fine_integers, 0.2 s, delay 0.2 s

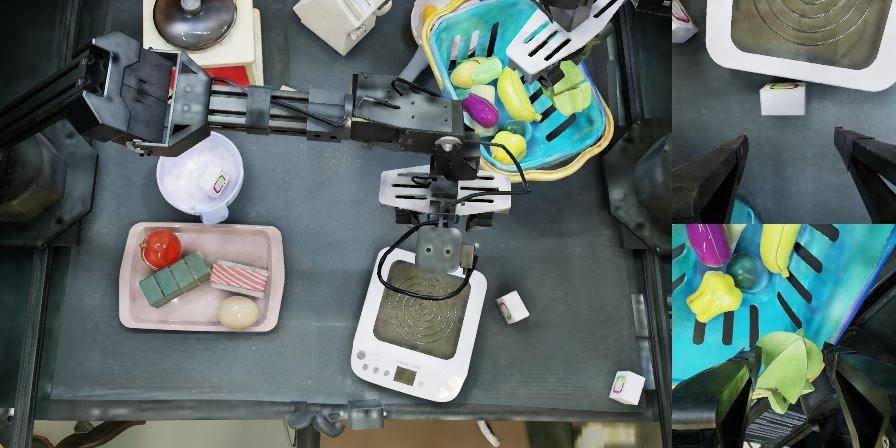R 99 -257 171, -2 -21 -98, 63 -76 16, 38. L -75 -121 79, -25 -13 -96, 9 98 -16, 59. Camera -273 27 848, 25 -1 -97, 1 -100 1
9946,-25695,17072,27721,9830,-1287,3837,-7467,-12092,7852,-1581,-28858,2172,5911

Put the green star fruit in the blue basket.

9938,-25707,15742,27691,9854,-1310,3184,-7788,-12261,6015,-1452,-28945,2783,6046
